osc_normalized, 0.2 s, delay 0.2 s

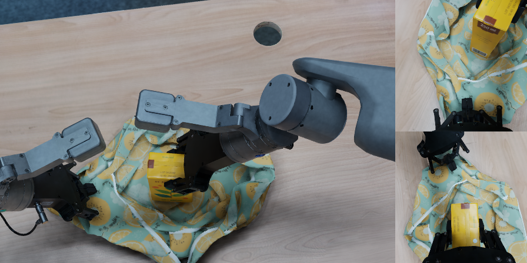R 424 92 101, 10 57 -81, 99 -17 1, 38. L 427 228 40, 19 -54 -82, -94 -34 0, 0. Camera 113 99 941, 40 -5 -92, -12 -99 0

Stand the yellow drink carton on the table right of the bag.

[-0.001, -0.002, 0.075, 0.003, -0.003, 0.000, 1.00, 0.000, 0.000, 0.000, 0.000, 0.000, 0.000, 1.00]
